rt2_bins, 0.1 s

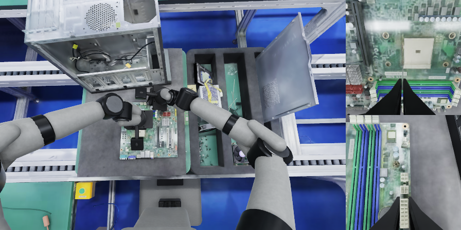R 494 71 22, 1 62 -79, 100 0 1, 10. L 391 89 63, -2 0 -100, 0 100 0, 2. Base. Camera 260 -39 770, 23 1 -97, -1 -100 -1

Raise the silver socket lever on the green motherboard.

0 126 129 128 128 130 130 192 129 128 128 128 128 128 216 128 128 128
